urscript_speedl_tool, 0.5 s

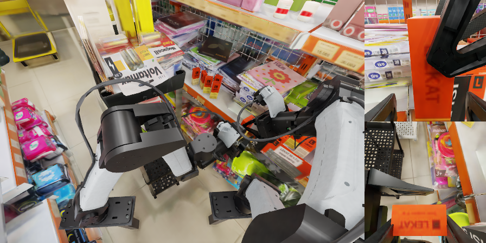R 226 356 282, -37 74 56, 84 0 55, 39. L 222 415 294, 84 -9 54, 54 1 -84, 65. Camera 546, 3 78 62, 100 -3 0

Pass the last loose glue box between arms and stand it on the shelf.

speedl(in_tool([0.016, 0.059, 0.042, -0.03, -0.05, 0.08]), a=5) # right
rq_move(169) # right
speedl(in_tool([0.009, 0.003, -0.095, -0.04, -0.20, 0.00]), a=5) # left
rq_move(84) # left
